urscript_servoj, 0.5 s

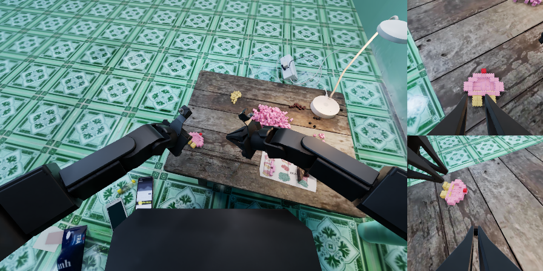R joints -20 33 52 -90 -41 14 24, 507 -59 54, 42 71 -56, 81 -57 -11, 5. L joints 21 -33 -56 96 36 4 -40, 516 82 45, 48 -47 -74, -70 -71 -1, 22. Torso joints 273. Base. Camera 217 24 570, 50 1 -87, 0 -100 0
servoj([-0.3495, 0.5818, 0.9123, -1.5675, -0.7110, 0.2410, 0.4195]) # right
rq_move(242) # right
servoj([0.3740, -0.5722, -0.9769, 1.6727, 0.6354, 0.0782, -0.6963]) # left
rq_move(199) # left
set_torso([0.273])
set_base([0.000, 0.000, 0.0000])

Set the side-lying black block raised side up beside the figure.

servoj([-0.3496, 0.5644, 0.9264, -1.5453, -0.6567, 0.2250, 0.3819]) # right
rq_move(251) # right
rq_move(198) # left
set_base([0.000, 0.000, -0.0005])
